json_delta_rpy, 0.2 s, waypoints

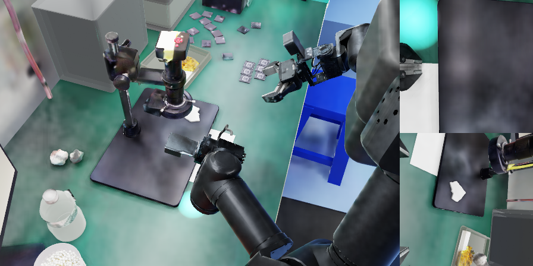R 259 -217 126, 81 14 -56, 16 -99 -1, 107. L 349 84 21, 24 -14 -96, -5 -99 13, 8. Camera 221 593 889, 17 -60 -78, -96 -28 1

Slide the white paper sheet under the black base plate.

{"left": {"position": {"x": 2.5, "y": -2.1, "z": -0.2}, "rotation": {"roll": -0.2, "pitch": 0.1, "yaw": -0.3}, "grip": 0.00}}
